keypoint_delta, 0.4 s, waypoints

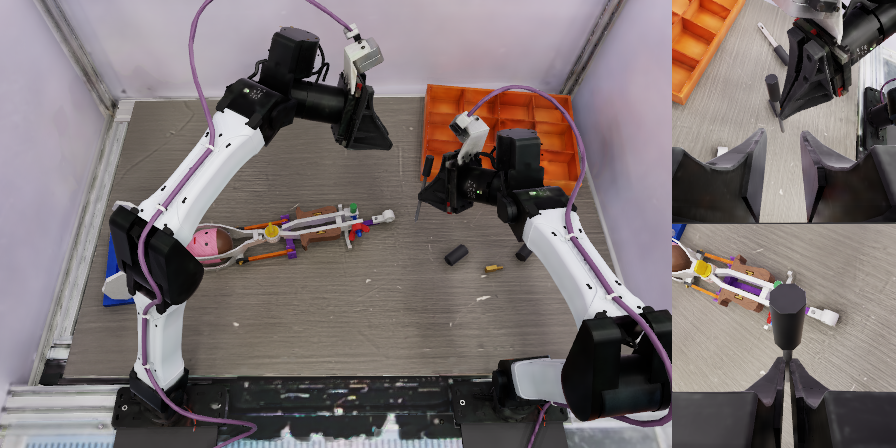R 150 766 495, -68 49 54, 73 39 56, 5. L 68 642 527, 94 33 6, 18 -36 -92, 25. Camera 962, -1 87 49, 100 2 0

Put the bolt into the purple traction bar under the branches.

R482468513480459495467457493 L500500500501499496499502504
